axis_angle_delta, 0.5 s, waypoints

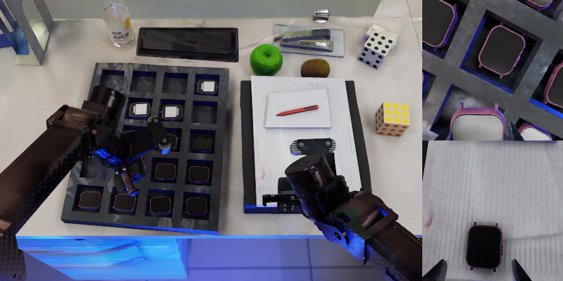R 291 -168 134, 57 4 -82, 4 -100 -2, 49. L 361 164 76, 15 -22 -96, -93 -37 -6, 38. Camera 1 0 914, 45 0 -90, 0 -100 -1

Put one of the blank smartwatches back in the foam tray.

right position: 0.0 -0.2 0.1; rotation: -0.25 0.35 -0.90 0.7; gripper: 4.9
left position: 1.2 5.8 -0.6; rotation: -0.09 -0.09 -0.99 18.8; gripper: 2.8
